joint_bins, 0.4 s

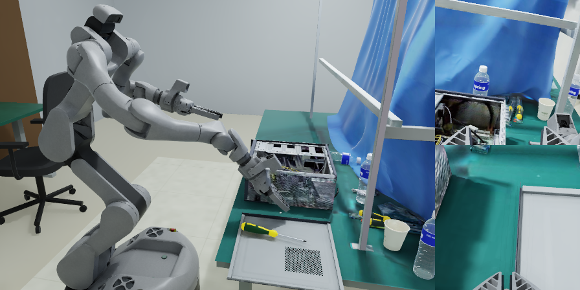R joints 1 -32 -73 -72 90 -26 -39, 730 -139 52, 65 3 -76, 6 -100 1, 5. L joints 80 8 49 -156 1 44 44, 441 7 356, 97 -8 -25, -4 -99 16, 58. Base. Camera 665 -1263 703, -16 93 -34, 99 17 0

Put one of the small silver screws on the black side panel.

127 117 128 124 128 128 135 0 128 128 128 128 128 128 128 127 128 128 128
